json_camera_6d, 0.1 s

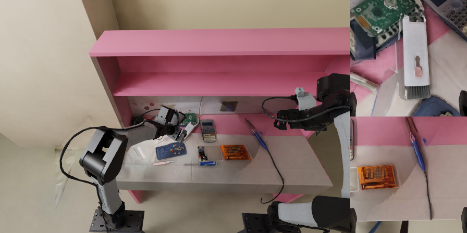R 428 29 618, 3 24 97, 100 3 -4, 98. L 11 74 881, 43 12 89, 78 46 -44, 98. Camera 801, -2 -66 -75
{"right": {"position": [0.428, 0.029, 0.618], "rotation": [0.036, -0.971, 0.237, 0.999, 0.029, -0.035], "gripper": 0.098}, "left": {"position": [0.011, 0.074, 0.881], "rotation": [0.461, -0.882, -0.101, 0.776, 0.455, -0.436], "gripper": 0.098}}

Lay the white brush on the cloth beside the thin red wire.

{"right": {"position": [0.428, 0.029, 0.618], "rotation": [0.036, -0.971, 0.237, 0.999, 0.029, -0.035], "gripper": 0.098}, "left": {"position": [0.047, 0.055, 0.896], "rotation": [0.428, -0.894, -0.134, 0.791, 0.442, -0.424], "gripper": 0.098}}
